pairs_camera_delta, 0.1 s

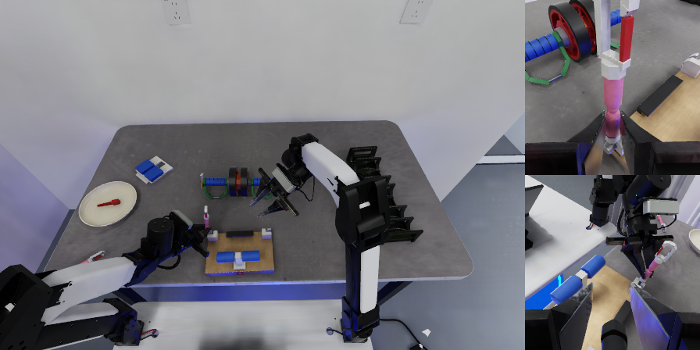R -16 95 719, -76 65 4, -58 -71 41, 33. L -176 168 812, 54 -20 82, 77 50 -39, 13. Camera 815, 0 -64 -76

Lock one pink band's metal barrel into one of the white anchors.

R: position x=+0 y=+0 z=+0 grip=+1 | L: position x=+9 y=+1 z=-1 rotation rx=-0.7 ry=+1.2 rz=+0.0 grip=-13
